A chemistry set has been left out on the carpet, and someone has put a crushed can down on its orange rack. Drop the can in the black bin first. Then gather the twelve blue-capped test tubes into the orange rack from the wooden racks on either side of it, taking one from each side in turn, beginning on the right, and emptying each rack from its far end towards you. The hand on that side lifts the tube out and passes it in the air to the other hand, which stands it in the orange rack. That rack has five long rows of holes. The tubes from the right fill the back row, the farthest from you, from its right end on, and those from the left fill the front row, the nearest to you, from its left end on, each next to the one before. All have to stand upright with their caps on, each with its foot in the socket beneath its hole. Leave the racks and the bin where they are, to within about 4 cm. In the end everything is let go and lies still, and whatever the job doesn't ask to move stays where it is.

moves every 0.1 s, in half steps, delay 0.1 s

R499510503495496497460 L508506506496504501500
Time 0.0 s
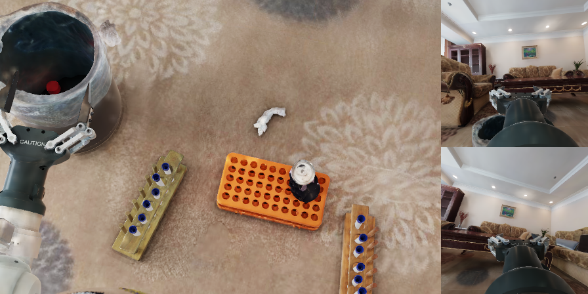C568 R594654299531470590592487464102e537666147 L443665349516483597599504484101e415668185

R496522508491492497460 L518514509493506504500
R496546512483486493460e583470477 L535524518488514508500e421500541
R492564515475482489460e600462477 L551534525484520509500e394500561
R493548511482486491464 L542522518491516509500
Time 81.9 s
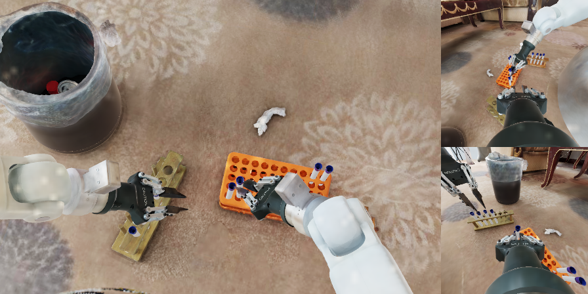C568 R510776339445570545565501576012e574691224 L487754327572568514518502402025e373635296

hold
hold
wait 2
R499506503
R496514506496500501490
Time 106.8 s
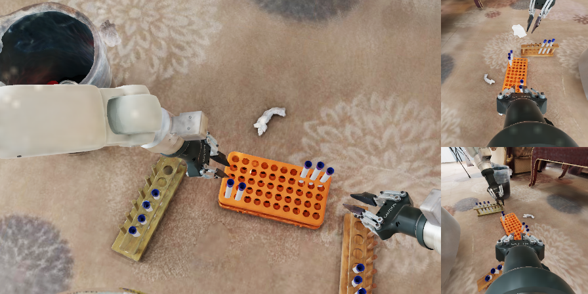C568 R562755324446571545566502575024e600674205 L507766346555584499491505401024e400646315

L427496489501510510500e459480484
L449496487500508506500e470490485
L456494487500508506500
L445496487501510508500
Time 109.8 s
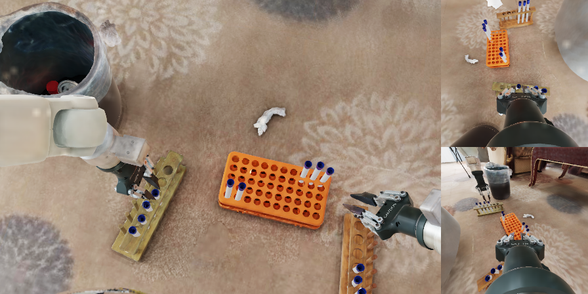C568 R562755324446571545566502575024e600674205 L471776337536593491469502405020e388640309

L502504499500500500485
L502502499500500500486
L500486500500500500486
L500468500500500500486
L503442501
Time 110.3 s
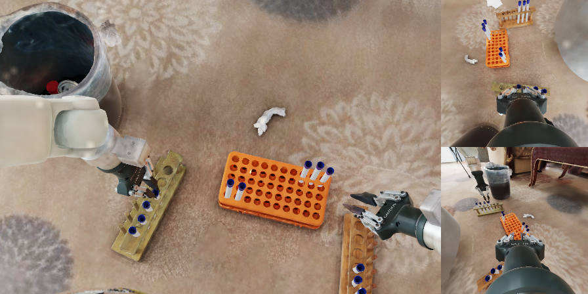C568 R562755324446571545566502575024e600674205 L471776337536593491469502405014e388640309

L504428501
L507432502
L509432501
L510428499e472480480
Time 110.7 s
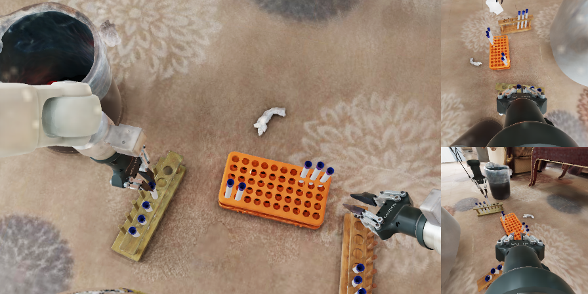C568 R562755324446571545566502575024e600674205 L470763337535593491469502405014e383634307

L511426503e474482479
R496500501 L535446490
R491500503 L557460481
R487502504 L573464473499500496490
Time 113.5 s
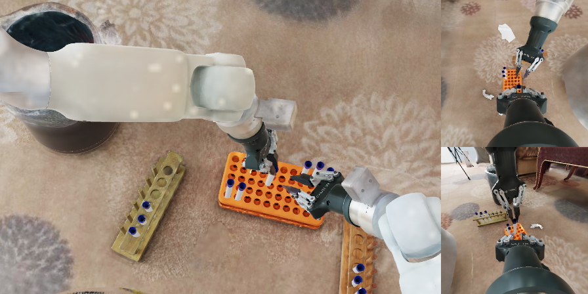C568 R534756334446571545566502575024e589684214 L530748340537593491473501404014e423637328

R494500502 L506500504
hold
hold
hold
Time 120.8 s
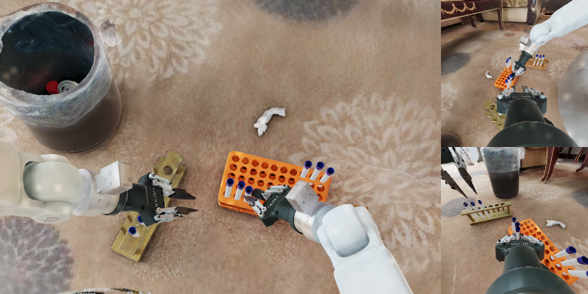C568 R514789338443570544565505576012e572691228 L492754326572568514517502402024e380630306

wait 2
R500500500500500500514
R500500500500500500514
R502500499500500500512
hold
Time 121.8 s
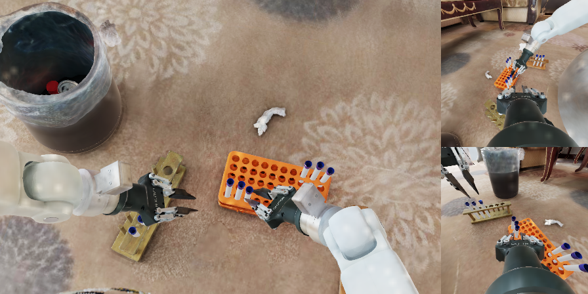C568 R517787337443570544565505576024e574691226 L492754326572568514517502402024e380630306

R564416451497480484500e591454470
R564418447494476483500
R558440453495478485500
R554460461497482486500
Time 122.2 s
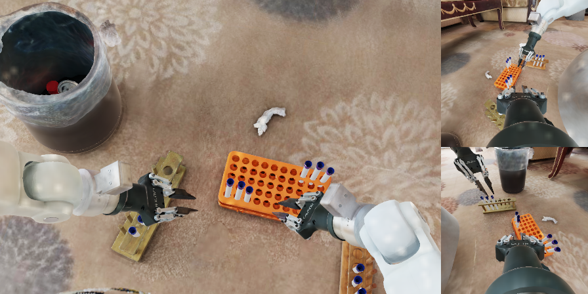C568 R532772325447578532555502584024e592682219 L492754326572568514517502402024e380630306

R551474458496482487500
R535482472497488491500
R538488475497490492500
R546494460497486491500
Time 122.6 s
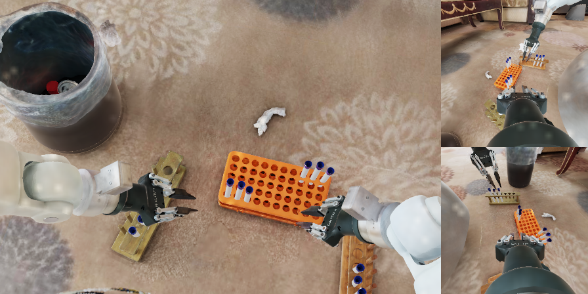C568 R542767318451583525546501589024e600675217 L492754326572568514517502402024e380630306

R562496458496486487500
R537494473497490492500
R535496472497488492500
R548498461496486489500
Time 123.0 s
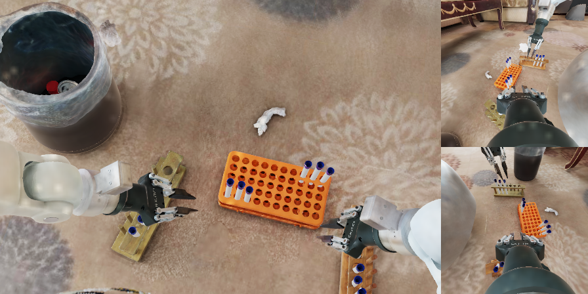C568 R552767311455587519538500592024e606670215 L492754326572568514517502402024e380630306

R561498456496486487500
R537496473497490492500e513486487
R532502475498490494500e507492489
R533504472498490494500
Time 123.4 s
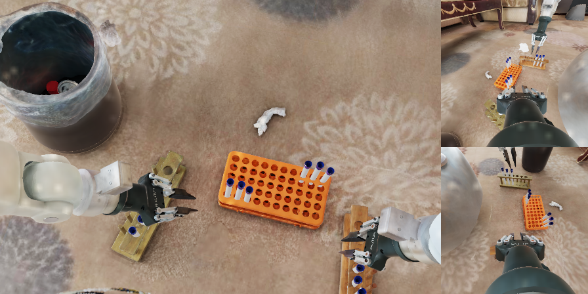C568 R562767304460591513530500595024e610665213 L492754326572568514517502402024e380630306

R538508468496492493500
R530506475496492493500
R523506482498492494500
R519504487499496496500
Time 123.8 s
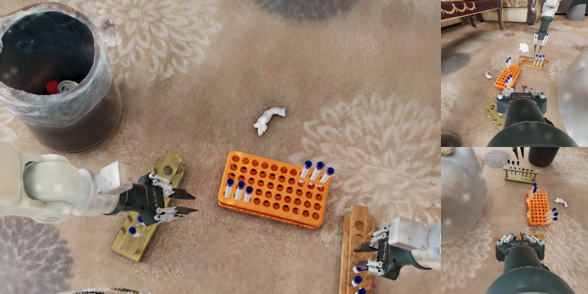C568 R569768300463593509525500597024e611663212 L492754326572568514517502402024e380630306

R516504486497498497500
R513504487497496497500
R513504489
R513504489499496498500
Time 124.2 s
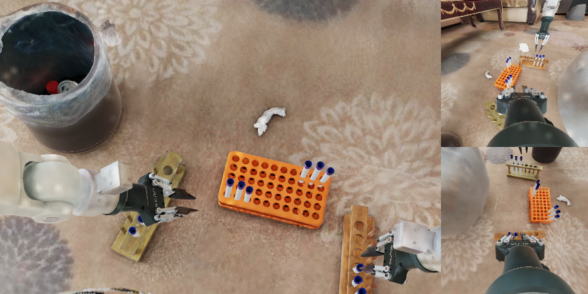C568 R572769298465594507522501598024e612662212 L492754326572568514517502402024e380630306

R515504489
R511504490499498498500
R506504492
R501502496
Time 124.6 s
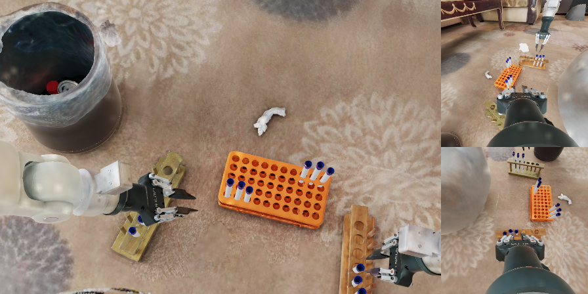C568 R574769297466594507521501598024e613661211 L492754326572568514517502402024e380630306

R499502496
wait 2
R495510497
R493520498
R487530500
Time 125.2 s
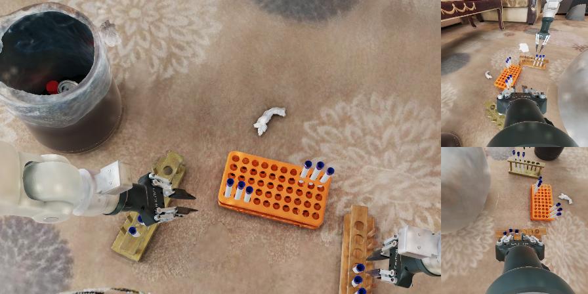C568 R574770296467594507520500598024e612662211 L492754326572568514517502402024e380630306

R487532500
R489528499
R491524499
R494514500500500500475
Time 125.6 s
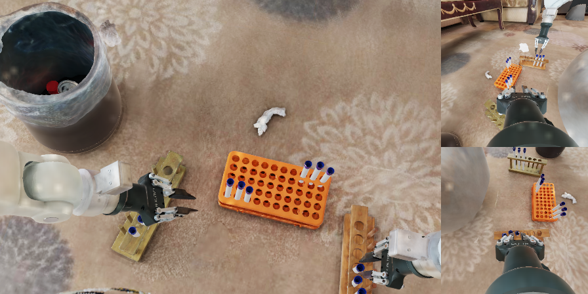C568 R572776296467594506520501598024e610664212 L492754326572568514517502402024e380630306

R496508499498500501475
R498502501500500500484
R498502501500500500486
R499486498500500500486
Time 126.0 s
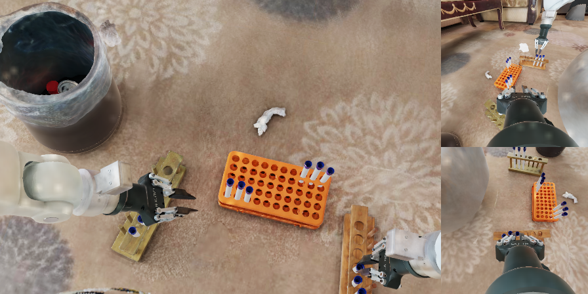C568 R572777297467594506520501598015e610665213 L492754326572568514517502402024e380630306

R499472496500500500486
R498446501
R497428503
R497438505
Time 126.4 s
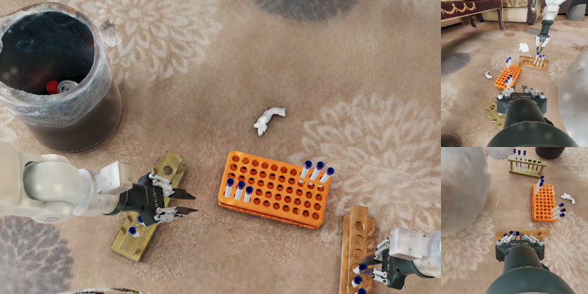C568 R572770295467594506521501598015e612662211 L492754326572568514517502402024e380630306

R496436508
R494430502
R498434507
R477442508500502500490 L505500503
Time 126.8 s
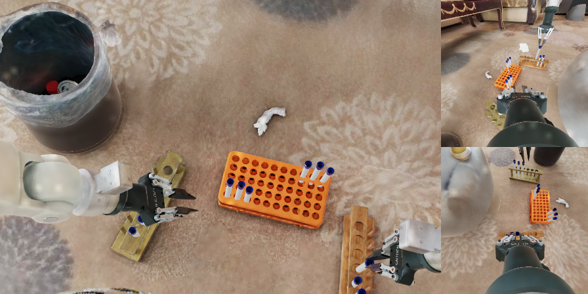C568 R572758296467594506521501598015e615657209 L492754326572568514517502402024e380630306

R456444508500506500490 L510500505
R447444511e496506501 L511502509
R442466522503502501490 L518500517
R433488533501504502490 L525500523
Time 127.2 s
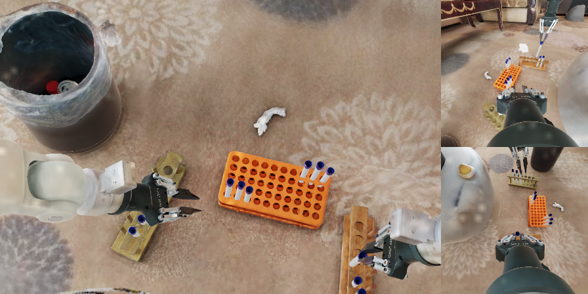C568 R565749297468594507524501597015e615657210 L494754326572568513517501401024e382631307

R429496534 L530498526
R444496546501502502490 L535500528
R456496559500504500490 L539500529
R461498566502506499490 L544500532
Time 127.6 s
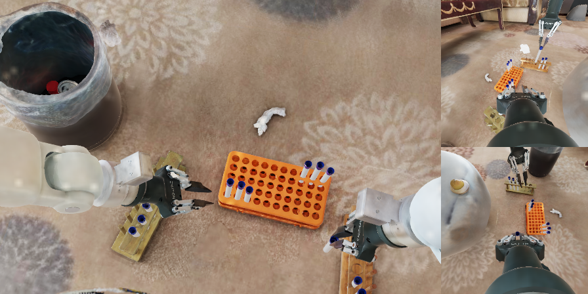C568 R554748303467594507525501597015e611663217 L499754330572568513517501402024e385632310

R476498542 L524500521
R475500540 L524500521
R471500552500504500490 L532502525
R456496565500504500490 L547498533e527520512
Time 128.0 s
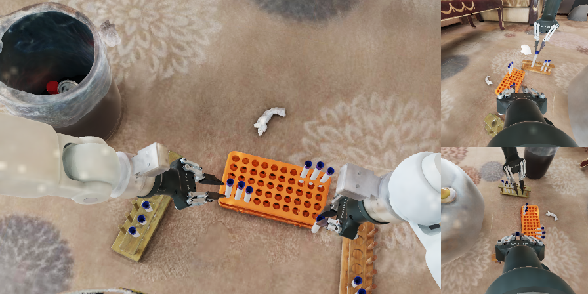C568 R548748313468594509528501596015e607667225 L506754334572568513517501402024e390634313

R477498539 L527498523e514516504
R475498540500504500490 L524502521
R471502552 L531504523
R456498565501504502490 L544498530
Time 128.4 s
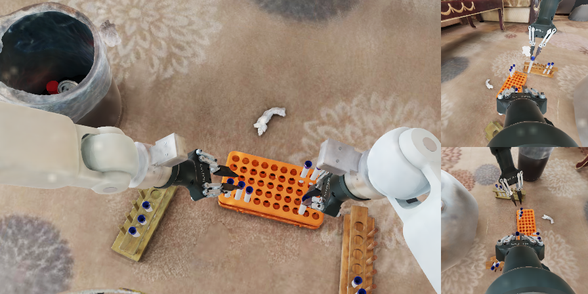C568 R541748324468594510531501595015e601670236 L514754338572568513517501401024e395637316

R477498539 L525500523
R482500534 L517500520
R480500536497502499490 L516502516
R475496540500502500490 L520498516
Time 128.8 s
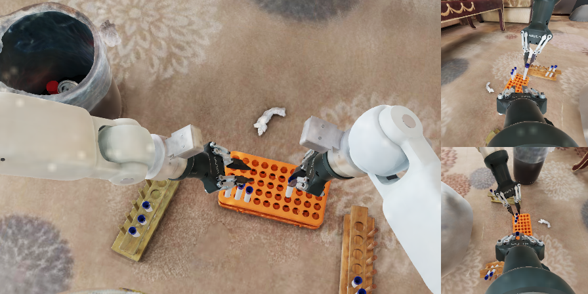C568 R535748333468594510532501595015e596672244 L520754342572568513517501401024e399639318

R483498531 L515500514
R487500525500504500490 L511500513
R488498521 L508500512
R491498518 L506500511
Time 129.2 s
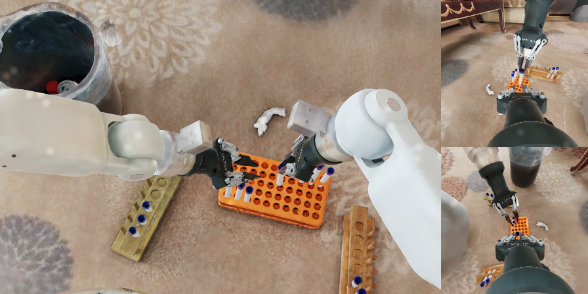C568 R531748338468594511534501594015e592672250 L523754343572568513517501401024e402640319

R492500515 L505498509
R492500515 L507498508
R492498515 L507498508
R491498516 L505500509
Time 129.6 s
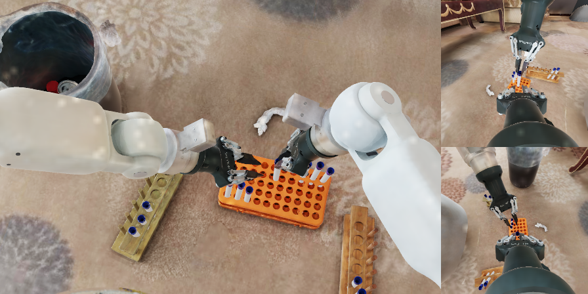C568 R530748341468594511534501594015e590672252 L524754344572568513517501401024e403640320

R493498511 L503500508
R497498505 L502500506
L499500504
L499500504
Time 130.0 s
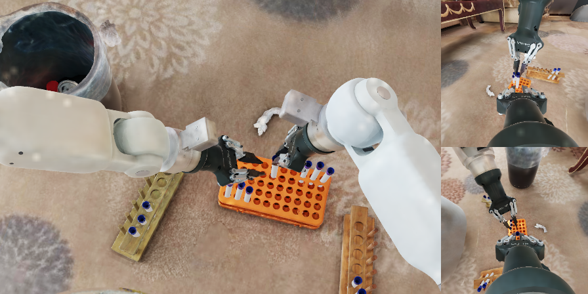C568 R529748342468594511534501594015e589672254 L525754345572568513517501401024e404640320

hold
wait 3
L509502503503500497500
L518504504504500494500
L527510504502500493500
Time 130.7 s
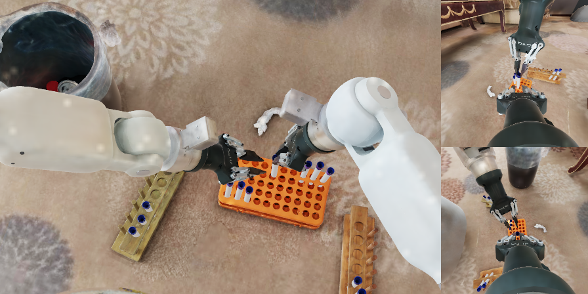C568 R529748342468594511534501594015e589672254 L525754346572568514517502402024e404640320

L530510507502500493500
L528510508
L525508504
L514504504500500500476
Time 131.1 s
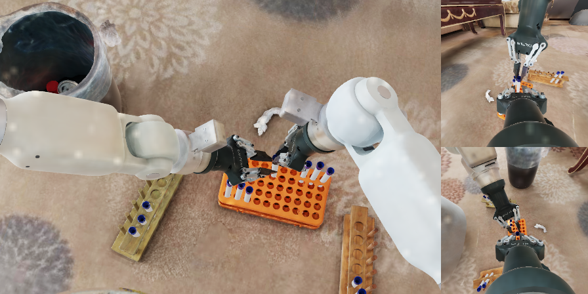C568 R529748342468594511534501594015e589672254 L531756347575564515517503402024e408644321

L505502503500500500476
L500502500500500500484
L500502500500500500489
R500500500500502500514 L500502500500500500489
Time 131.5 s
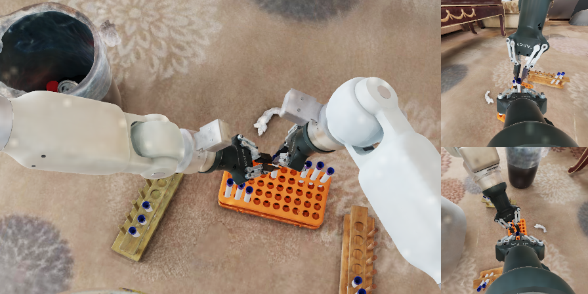C568 R529748342468594511534501594014e589672254 L533756347575564515517503402011e410645321

R500500500500502500511 L500500500500500500489
R500498500500500500509
hold
R508488493 L503504501
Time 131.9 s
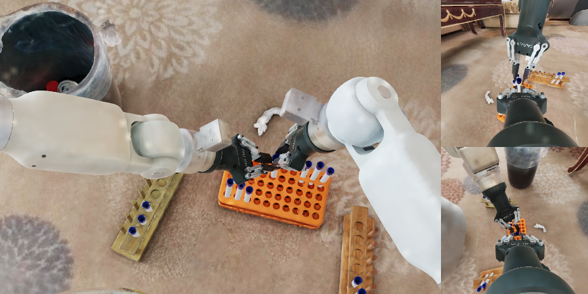C568 R529748343468594511535501594024e589672253 L533756347575564515517503402011e410645321

R518476485 L506508504
R543482477505510509500 L516518509501500502490
R557494468510518518500 L520524516499500504490
R547508470506514511500 L517516513
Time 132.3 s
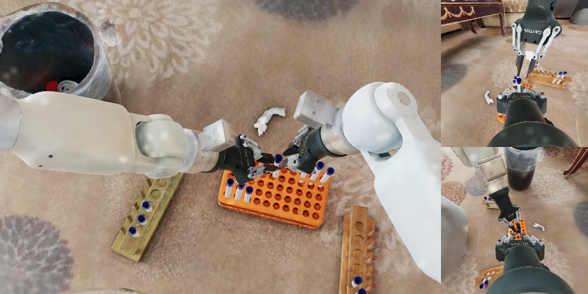C568 R534744340464592515538500592024e593672247 L535759348575565515517503401011e412646321

R539514472507514515500 L519524519e527524497
R543516477513518521500 L528538522499500504490e541534497
R550526473506516513500e499524420 L522530516
R538520475507516515500e490522425 L524526521
